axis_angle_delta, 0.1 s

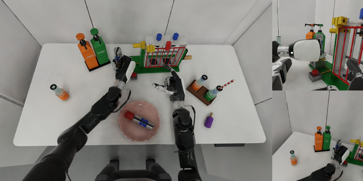R 485 -134 130, 46 88 13, 88 -47 6, 99, tips 0 87 186, 2 211 176, 0 118 110, -25 125 117, -49 124 113. L 613 78 81, 80 60 -8, 60 -80 -2, 16, tips 3 133 186, 4 166 183, 10 119 114, 34 124 118, 58 125 113. Camera 151 2 717, 40 -3 -92, -2 -100 3

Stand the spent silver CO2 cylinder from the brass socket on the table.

left position: -0.2 -0.2 0.3; rotation: 0.09 -0.04 1.00 8.5; gripper: 0.0; thumb: 0.0 -0.1 0.0
